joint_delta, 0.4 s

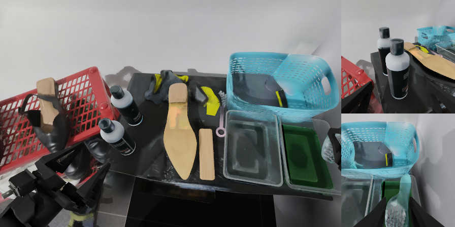R joints -11 2 -4 -111 -3 1 75, 466 -227 140, 74 -1 -67, -2 -100 -1, 34. L joints -18 -27 11 109 30 -26 -14, 362 276 122, 89 -41 -18, -42 -91 -2, 81. Camera 310 66 480, 44 13 -89, 14 -99 -8

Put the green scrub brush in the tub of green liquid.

R502498503558508501512467 L500500500500500500500502
